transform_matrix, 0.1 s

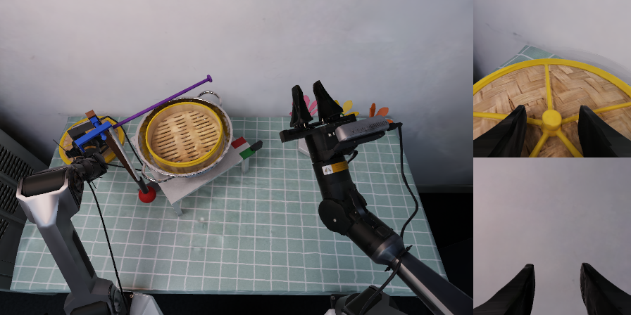R 342 -142 467, 87 26 41, 31 -95 -6, 33. L 523 502 52, 77 47 -43, 52 -85 0, 39. Camera -17 -15 849, 50 1 -87, 1 -100 0
right matrix: -0.376 0.314 0.872 0.342 -0.181 -0.948 0.263 -0.142 0.909 -0.060 0.413 0.467; gripper: 0.033
left matrix: 0.361 0.523 0.772 0.523 0.224 -0.852 0.472 0.502 0.905 0.003 -0.425 0.052; gripper: 0.039

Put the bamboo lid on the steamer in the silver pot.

right matrix: -0.375 0.314 0.872 0.342 -0.183 -0.948 0.262 -0.142 0.909 -0.062 0.413 0.467; gripper: 0.034
left gripper: 0.040
